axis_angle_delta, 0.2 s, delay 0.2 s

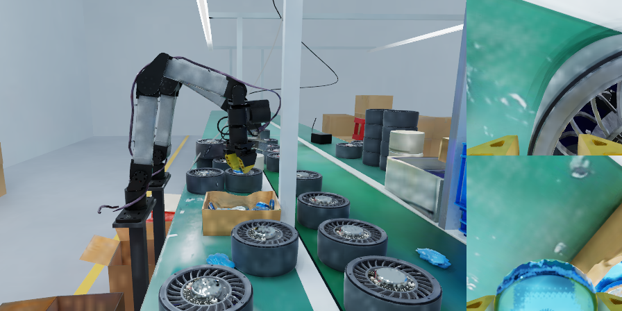R 319 -115 129, 7 3 -100, 57 -82 1, 45. L 342 159 77, 16 11 -98, 32 -94 -5, 30. Camera 255 -1132 369, 4 98 -19, 100 -4 0

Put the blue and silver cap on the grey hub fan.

right position: 0.0 0.0 0.0; gripper: 4.0
left position: 1.2 -0.5 0.9; rotation: -0.33 -0.90 0.28 4.3; gripper: 3.0
